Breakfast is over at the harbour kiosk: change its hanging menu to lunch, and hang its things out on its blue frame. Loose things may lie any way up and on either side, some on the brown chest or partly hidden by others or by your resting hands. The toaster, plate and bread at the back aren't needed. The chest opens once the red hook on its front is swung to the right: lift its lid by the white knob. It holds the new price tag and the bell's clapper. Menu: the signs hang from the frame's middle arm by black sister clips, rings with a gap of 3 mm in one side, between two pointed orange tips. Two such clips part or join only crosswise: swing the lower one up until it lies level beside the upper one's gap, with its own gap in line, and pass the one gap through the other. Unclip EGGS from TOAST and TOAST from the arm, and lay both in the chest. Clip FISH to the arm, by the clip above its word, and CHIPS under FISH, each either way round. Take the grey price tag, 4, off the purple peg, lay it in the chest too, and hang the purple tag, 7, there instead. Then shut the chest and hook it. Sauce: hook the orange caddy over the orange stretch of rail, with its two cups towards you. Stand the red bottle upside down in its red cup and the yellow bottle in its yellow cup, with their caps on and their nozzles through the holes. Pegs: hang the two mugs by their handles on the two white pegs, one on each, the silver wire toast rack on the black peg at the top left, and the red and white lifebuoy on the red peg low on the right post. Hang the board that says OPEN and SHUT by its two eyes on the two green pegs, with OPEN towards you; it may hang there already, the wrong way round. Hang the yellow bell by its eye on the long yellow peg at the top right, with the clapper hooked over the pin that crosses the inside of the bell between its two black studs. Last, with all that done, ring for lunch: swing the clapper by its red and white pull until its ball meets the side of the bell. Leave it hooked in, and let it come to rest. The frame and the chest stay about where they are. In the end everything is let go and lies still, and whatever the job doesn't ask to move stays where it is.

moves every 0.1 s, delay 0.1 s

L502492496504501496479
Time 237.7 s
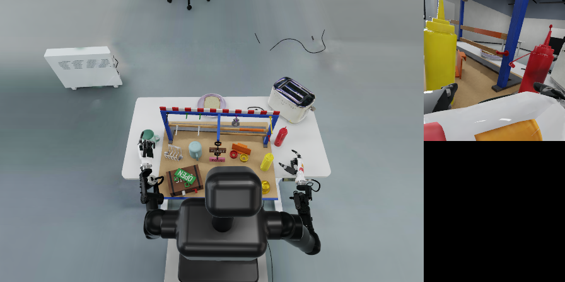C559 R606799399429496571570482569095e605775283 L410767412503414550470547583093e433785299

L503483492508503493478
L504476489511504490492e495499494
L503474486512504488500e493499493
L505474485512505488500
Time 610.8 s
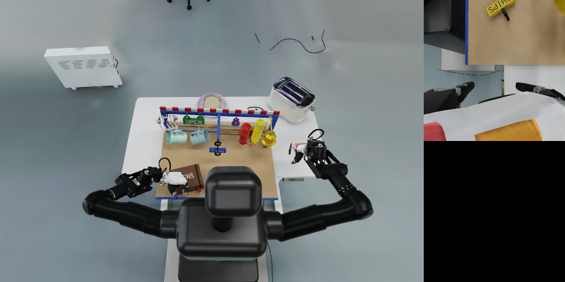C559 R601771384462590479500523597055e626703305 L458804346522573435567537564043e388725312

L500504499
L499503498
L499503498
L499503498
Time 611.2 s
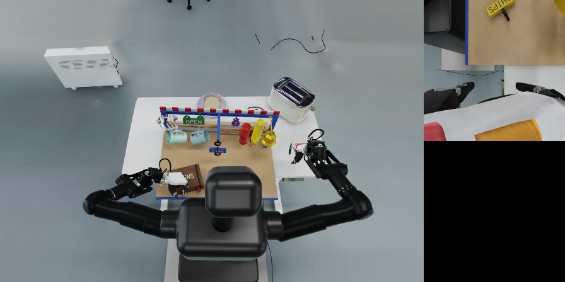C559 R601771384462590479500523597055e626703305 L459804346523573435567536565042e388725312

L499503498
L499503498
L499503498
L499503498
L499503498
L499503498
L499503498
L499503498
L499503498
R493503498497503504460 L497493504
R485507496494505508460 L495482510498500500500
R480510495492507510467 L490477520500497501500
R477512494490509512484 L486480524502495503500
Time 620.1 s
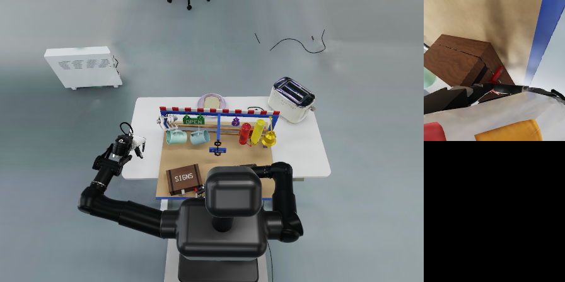C559 R481813355434557549480550416000e577740352 L408774390525592469490534593042e389712310

R499499501504504503500
R500499501508508505500
R502500498508509505500
R502501497507509505500
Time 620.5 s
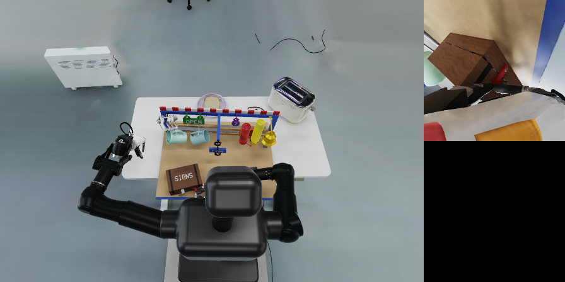C559 R480812356436549559471555422000e580742351 L408774390525592469490534593042e389712310

R502501497507509505500
R502502497507509505500e512521488
R501502496504505503500e507516491
R499502496
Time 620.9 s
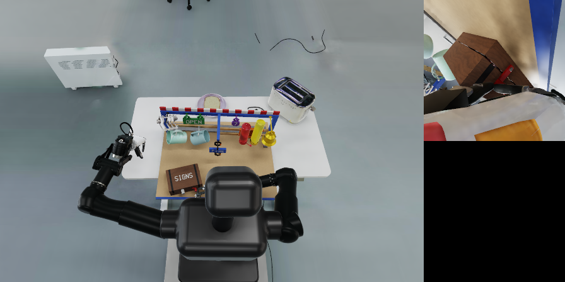C559 R481812356441537572457561433000e583748348 L408774390525592469490534593042e389712310

R497501499
R497501498
hold
hold
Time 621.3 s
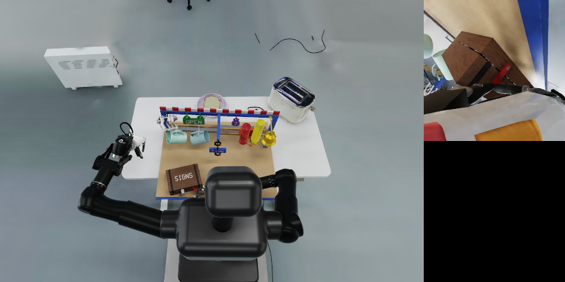C559 R480812355441537572457561433000e584749347 L408774390525592469490534593042e389712310

hold
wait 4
R512494501 L500500500500500500523
R523488502 L500500500500500500523
R526486504504499500500 L500500500500500500511
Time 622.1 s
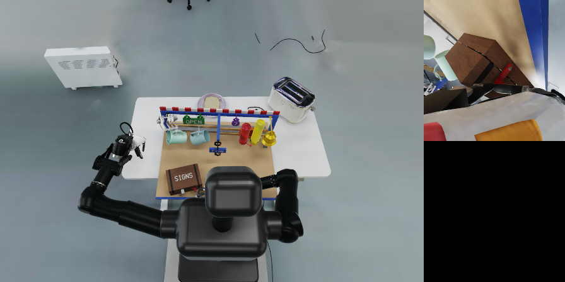C559 R484810356441537572456560433000e587748347 L408774390525592469490534593056e389712310

R525486504508499499500
R523489505514499500500
R521493505518498500500e520497490
R522496504518498499500e519499489
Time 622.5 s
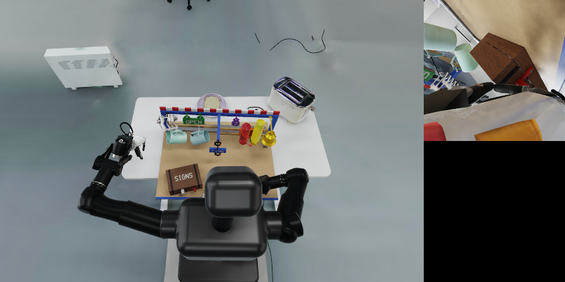C559 R493805358439522576458573446000e596743345 L408774390525592469490534593057e389712310

R522495503517498499500
R522495503517497499500
R522495504518497499500
R522496504518497499500 L513503493501503499500
